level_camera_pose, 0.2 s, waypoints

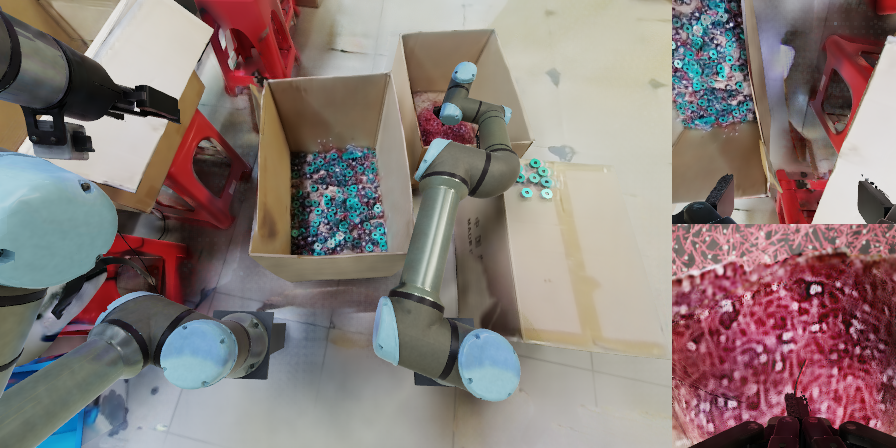R 476 1002 841, 14 98 16, -94 8 34, 1. L -310 355 317, -1 89 45, -100 -3 5, 87. Camera 1151, -1 94 33, 100 1 0
R619750460514598516406508534001 L422589329499589545400497505087

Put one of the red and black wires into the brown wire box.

R620758460514598516406508534000
